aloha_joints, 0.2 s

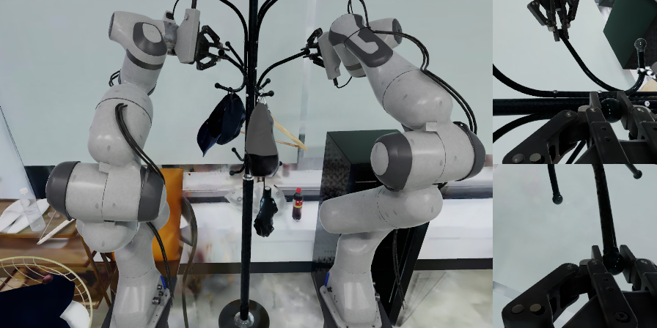R joints 8 -48 -3 -130 50 140 21, 449 -233 1522, 76 59 -27, 6 35 94, 23. L joints 16 -60 -18 -126 -77 111 -39, 313 54 1542, 50 -81 -30, -24 20 -95, 23. Camera -749 -8 1703, 88 0 -47, -1 -100 -1
[0.271, -1.046, -0.306, -2.203, -1.352, 1.940, -0.676, 0.26, 0.138, -0.833, -0.046, -2.263, 0.875, 2.452, 0.360, 0.26]

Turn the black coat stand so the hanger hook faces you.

[0.378, -0.859, -0.326, -2.085, -1.273, 2.005, -0.556, 0.00, 0.008, -0.888, 0.114, -2.288, 0.820, 2.495, 0.604, 0.00]
